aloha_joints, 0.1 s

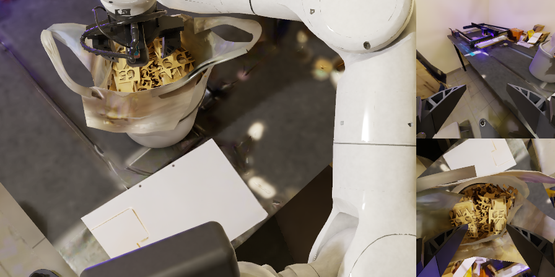R joints 22 -69 -33 -78 17 -29 70, 483 -80 264, 0 1 -100, 23 97 1, 75. L joints 116 -83 -126 -135 10 49 -55, 361 315 213, 80 -19 -57, -24 -97 -2, 90. Camera 0 -6 1106, 33 -14 -93, -35 -94 2
[2.020, -1.456, -2.194, -2.354, 0.172, 0.859, -0.965, 1.00, 0.385, -1.203, -0.578, -1.355, 0.290, -0.506, 1.222, 0.84]

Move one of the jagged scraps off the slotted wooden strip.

[2.020, -1.456, -2.194, -2.354, 0.172, 0.859, -0.965, 1.00, 0.352, -1.218, -0.585, -1.342, 0.259, -0.511, 1.191, 0.82]
